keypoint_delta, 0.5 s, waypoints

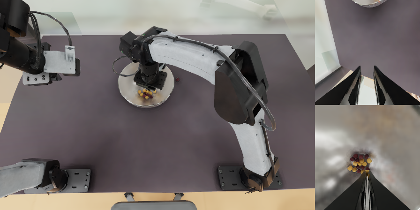R -18 556 353, 2 100 10, 95 1 -32, 8. L -293 408 310, 2 93 37, 9 37 -93, 29. Camera 617, 1 89 45, 100 -1 0

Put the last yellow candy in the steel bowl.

R502512499508502493500501496 L500500500502502496501499504
